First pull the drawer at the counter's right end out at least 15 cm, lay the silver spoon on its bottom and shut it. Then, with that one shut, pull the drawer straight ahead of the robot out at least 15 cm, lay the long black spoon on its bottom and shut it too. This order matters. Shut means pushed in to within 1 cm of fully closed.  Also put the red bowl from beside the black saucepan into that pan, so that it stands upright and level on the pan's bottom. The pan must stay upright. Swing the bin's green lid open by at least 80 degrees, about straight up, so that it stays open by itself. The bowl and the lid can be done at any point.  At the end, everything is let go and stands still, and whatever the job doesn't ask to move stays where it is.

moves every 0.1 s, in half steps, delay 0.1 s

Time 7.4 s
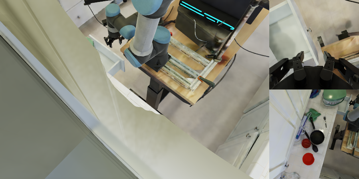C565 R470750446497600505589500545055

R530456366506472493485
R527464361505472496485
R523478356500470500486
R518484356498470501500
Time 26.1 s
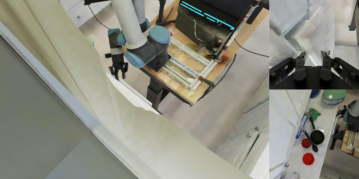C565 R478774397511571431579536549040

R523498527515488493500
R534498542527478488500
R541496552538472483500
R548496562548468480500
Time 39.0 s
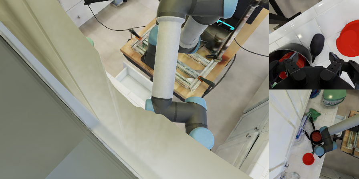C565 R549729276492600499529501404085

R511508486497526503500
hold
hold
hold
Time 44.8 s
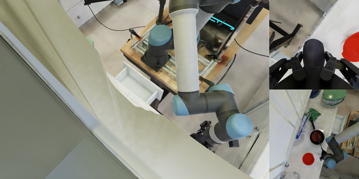C565 R574725293488599502492501400061

R442520620504538489490
R441522621504536485490
R445524621503534483490
R448530622504532479490
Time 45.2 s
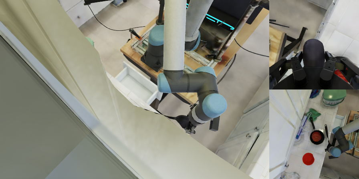C565 R564729315496600506469505405061

R449534621503530477490
R450544619502528475490
R451550614499524474490
R450560599497514473490
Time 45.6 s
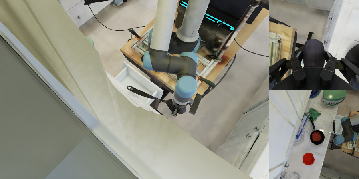C565 R555735336512599507453512412061

R448564589495506474490
R447568577495494478490
R446568570496488482490
R451564562499480487490
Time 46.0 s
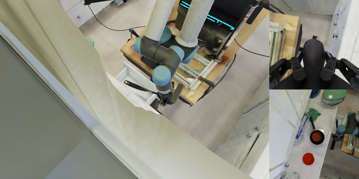C565 R546746352527596504453516413061

R454562558501478488490
R459560556502472490490
R461558555505470491490
R467552554506466493490
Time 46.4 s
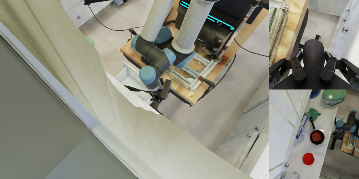C565 R537757362532594508468519407061

R469546553507464492490
R472536554507460492490
R470530555508460494490
R471522553507460497490
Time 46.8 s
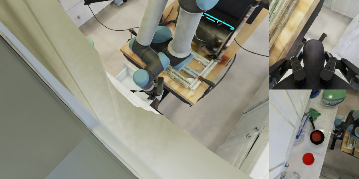C565 R531765371533593519491523403061

R469520549507460497490
R471520537506464499490
R470524527505470502490
R468534512502474510490
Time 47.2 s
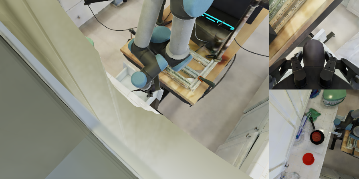C565 R525768379527591530514527405061

R465542505500476515490
R463546501501476517490
R464544503501476517490
R467542508504474518490
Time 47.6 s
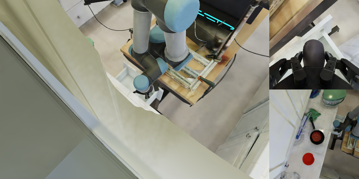C565 R518775379514593533525529408062

R468538512505472522490
R465534520511472524490
R463530525514474527490
R461526531518476529490
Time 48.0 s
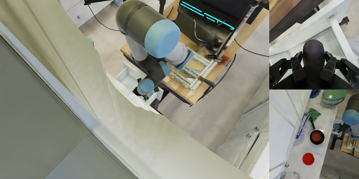C565 R511782381494593537536537414062

R462522532518478529490
R469522529516480526490
R474524525514484522490
R489532518510490513490
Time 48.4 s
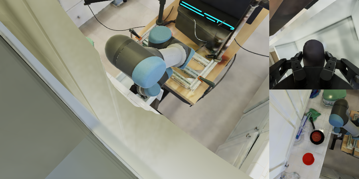C565 R504786386473586544538551423062

R497538517508494507490
R507544515
R508544512504498498490
R508530507
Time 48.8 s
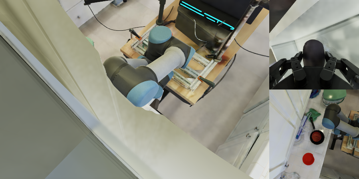C565 R504792388467582546539556427061

R504514505
R503502503
hold
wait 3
R501500502500500500514
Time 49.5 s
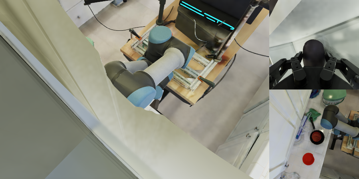C565 R504795389467582546539556427061

R501500502500500500513
R501500502500500500513
R501500502499500498505
hold
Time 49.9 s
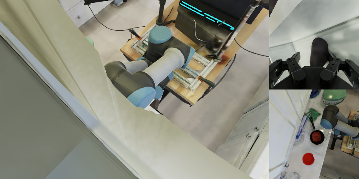C565 R504795389467583546539556427075

hold
hold
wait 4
R498470501
R497440499
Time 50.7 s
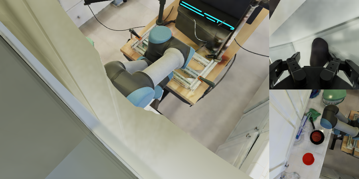C565 R504794389468583546540556427075

R509416487502498499500
R523418474504498498500
R547420463501492497460
R560424462498490496460
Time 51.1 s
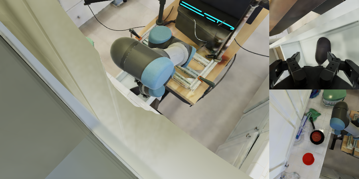C565 R507781387468582547541557429074

R575430462495484494460
R580434464494484492460
R586444472495482489460
R587452478495484489468
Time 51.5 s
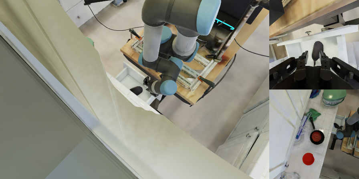C565 R521769381468584543550553432025

R589466493497484488482
R591474503499484487500
R592484514501484487500
R590486514501484487500
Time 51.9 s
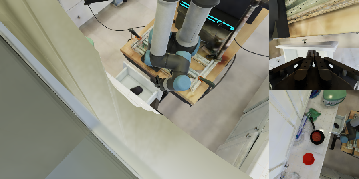C565 R537763381471587540561549438002

R556492508499490492500
R524494500498494496499
R499498494
R500498496
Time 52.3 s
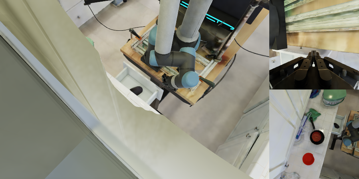C565 R546762383473588538567546441002

R500498496
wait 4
R499522498
R500544500
R499558503
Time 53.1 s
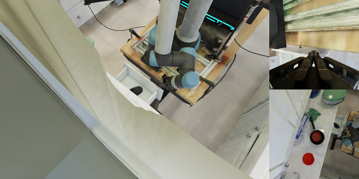C565 R546764382473589537567545441002

R499552503
R498540501
R497530499
R491518495
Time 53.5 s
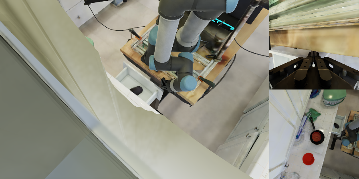C565 R546772382473589537567545441002

R486510489498500501499
R476508476493494510499
R469512466488490517499
R454514451483484525499
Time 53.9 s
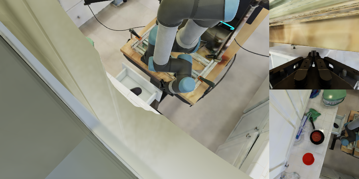C565 R543774379470589535567546441002

R445512441480482529499
R440508435477478532499
R440508435475476533499
R439510433475476533499
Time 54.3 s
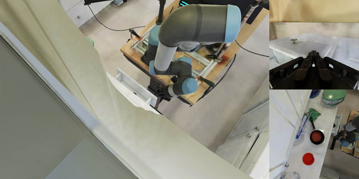C565 R534776368451585518565550443002

R438510431477476532499
R443510438480478529499
R450508443483480525499
R462508460489486518499
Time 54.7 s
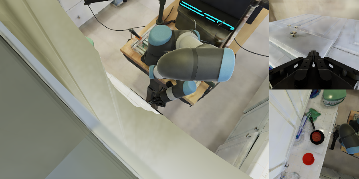C565 R523778356434575498563554445002

R472506471492490512499
R486504489496496506499
R494504496
hold
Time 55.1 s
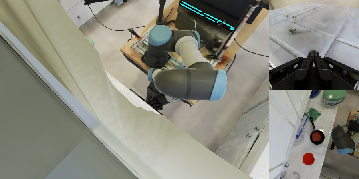C565 R519778351429570490562556445002

hold
hold
hold
R515488513510504493499
R531476525520510486499
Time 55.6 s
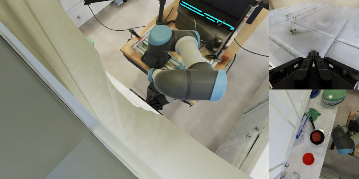C565 R519779352429570491562556446002

R536452532528504479499
R530442528531494477499
R509414525538470472499
R494394520545456469499
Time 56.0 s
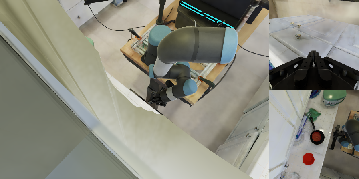C565 R524770357438578504569557456002

R465386514548438470499
R448392506547432472499
R423412500545424482499
R412422496544422487499
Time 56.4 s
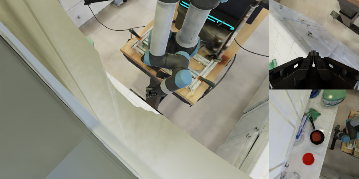C565 R518751359451587508587549502002

R402438492544422496499
R398442493544422500499
R390446499548424509499
R384444506553426516499
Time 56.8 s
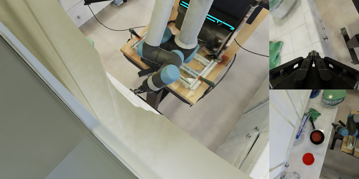C565 R500740358449586508574538556002

R380438517561440528499
R380434526564450535499
R382424540564472546499
R383420548563484553499
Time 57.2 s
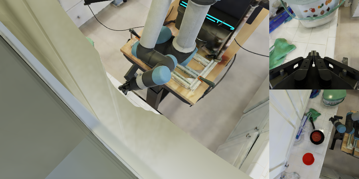C565 R479729361431571517542520589002

R395424554554500552499
R406436553547508547499
R418466546526510528499
R421492540513506514499
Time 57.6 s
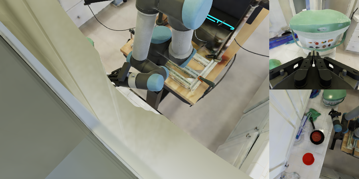C565 R460716370414538534538501593002

R452506524
R478504510
hold
hold
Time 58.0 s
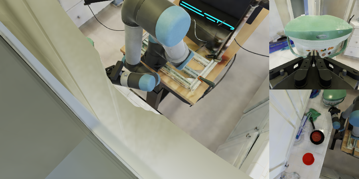C565 R452716374414534537539500592002

R482500508
R465500514
R450500520
R449502519
R457490517
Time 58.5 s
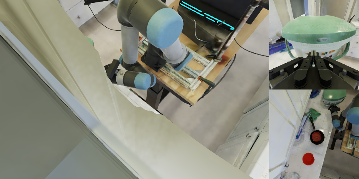C565 R446716376414534537539500592002

R468480512500498500499
R485462507
R492452501
R500440500
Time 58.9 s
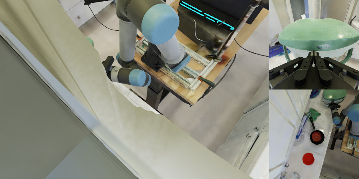C565 R441712378413534536538500592002

R498436501
R496424502
R490414502
R485404505
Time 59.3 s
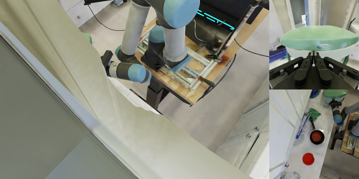C565 R440700378413535536538499592002

R479402507
R469404510
R464406512501498502499
R456412513501496502499
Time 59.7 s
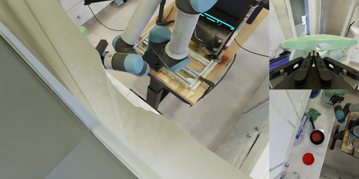C565 R436684379413535536538500592002

R452414515501494502499
R443420519500494500499
R437424522
R431432522500496500499
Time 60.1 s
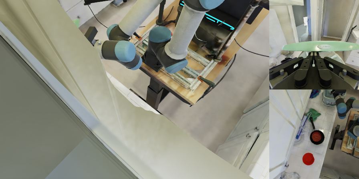C565 R427669382412534533535499594002

R427438522498496501499
R421446525498494501499
R417450526
R418462528501496502499
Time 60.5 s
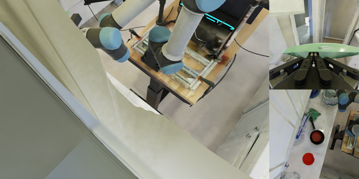C565 R414659386411534531533500595002

R419472525500496500499
R427484524
R434490519
R460496514
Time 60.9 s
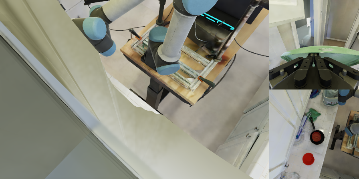C565 R400654391411534529530500595002

R483498506
hold
hold
hold
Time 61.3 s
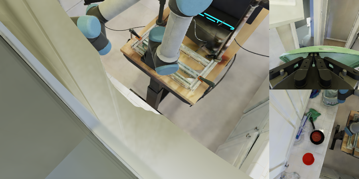C565 R396654392411534529531500595002

R526500490
R552500483
R581504475
R589508473
R597512472500500500540
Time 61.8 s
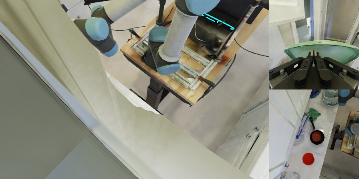C565 R406654389411534529530500595002

R599514471500500500540
R566510481500500500540
R531504490500500500540
R502500499500500500540
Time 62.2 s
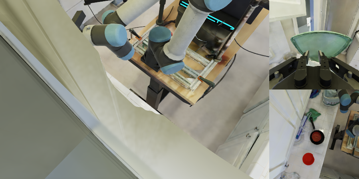C565 R420656385411534529530500595033

R502500499500500500540
R500500500500500500534
R500500500500500500523
R500500500500500500511
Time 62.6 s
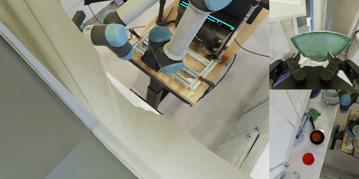C565 R420656385411534529531500595079

hold
hold
hold
hold
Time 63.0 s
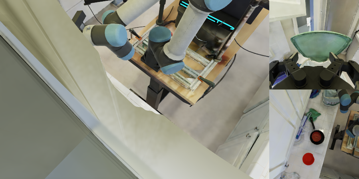C565 R420656385411534529531500595085

hold
hold
hold
hold
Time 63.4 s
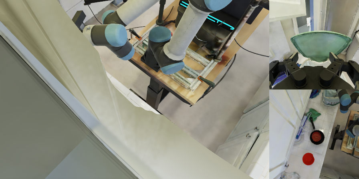C565 R420656385411534529531500595085

hold
hold
hold
hold
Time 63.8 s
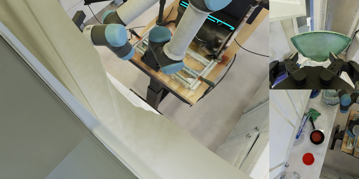C565 R420656385411534529531500595085

done
